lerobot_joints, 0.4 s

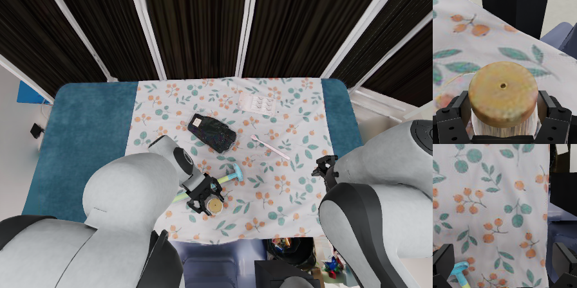R joints 1 -40 -1 -154 0 112 45, 321 -252 292, -5 1 -100, -100 1 5, 85. L joints -27 24 12 -136 -53 114 119, 312 25 36, -55 -55 -63, -71 71 0, 56. Camera 242 34 859, 36 -2 -93, -2 -100 2
{"right_j1.pos": 0.6, "right_j2.pos": -40.0, "right_j3.pos": -0.8, "right_j4.pos": -154.2, "right_j5.pos": -0.3, "right_j6.pos": 111.8, "right_j7.pos": 45.5, "right_grip.pos": 100, "left_j1.pos": -26.7, "left_j2.pos": 24.3, "left_j3.pos": 11.9, "left_j4.pos": -136.4, "left_j5.pos": -53.1, "left_j6.pos": 113.9, "left_j7.pos": 118.8, "left_grip.pos": 66}

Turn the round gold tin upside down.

{"right_j1.pos": 0.6, "right_j2.pos": -40.0, "right_j3.pos": -0.8, "right_j4.pos": -154.2, "right_j5.pos": -0.3, "right_j6.pos": 111.8, "right_j7.pos": 45.5, "right_grip.pos": 100, "left_j1.pos": -35.5, "left_j2.pos": 9.6, "left_j3.pos": 12.1, "left_j4.pos": -146.7, "left_j5.pos": -46.0, "left_j6.pos": 131.6, "left_j7.pos": 105.6, "left_grip.pos": 19}
